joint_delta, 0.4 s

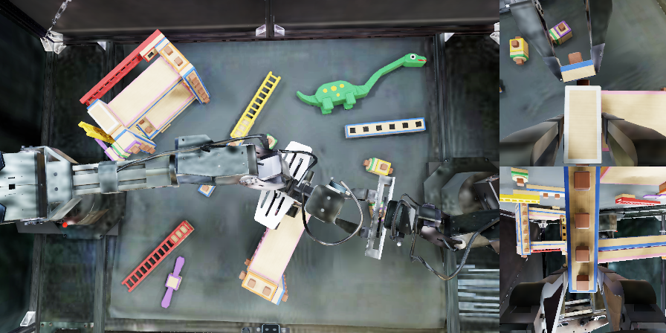R joints 20 -24 64 57 -40 -39, -14 -115 194, 21 95 -25, -97 23 3, 31. L joints 7 16 -11 -17 60 37, 6 -60 199, -20 -45 -87, -90 43 -1, 31. Camera -6 5 862, 10 6 -99, 0 -100 -6

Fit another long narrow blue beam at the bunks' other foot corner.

R495504497495502504469 L500500500500500500469
